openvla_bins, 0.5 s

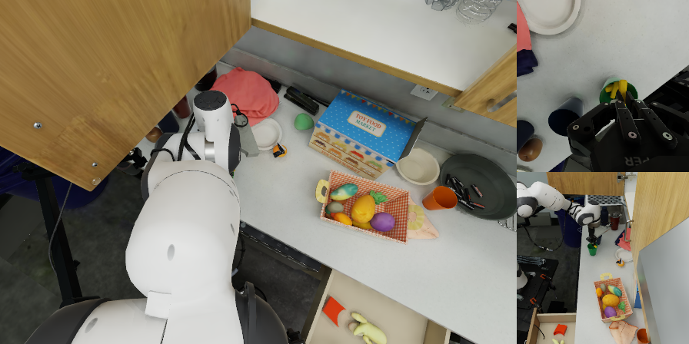R -108 -8 821, 0 41 91, 31 87 -39, 12. Camera 1053, 0 -40 -92

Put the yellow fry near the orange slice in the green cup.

121 129 128 128 128 128 0
